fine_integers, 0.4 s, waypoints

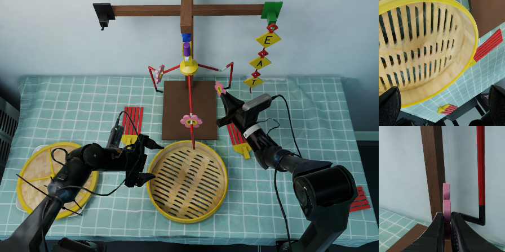R 444 -112 191, 87 49 -1, 49 -87 -8, 6. L 240 99 184, 21 -58 -79, 84 -31 45, 78. Camera 0 -10 949, 41 1 -91, 0 -100 -1
44449,-11165,19064,-19344,-4326,-18738,565,24007,9853,18352,21266,12980,-1740,7775

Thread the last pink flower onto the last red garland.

44458,-11101,18857,-19467,-4319,-18677,0,23983,9843,18327,21273,12976,-1749,7818
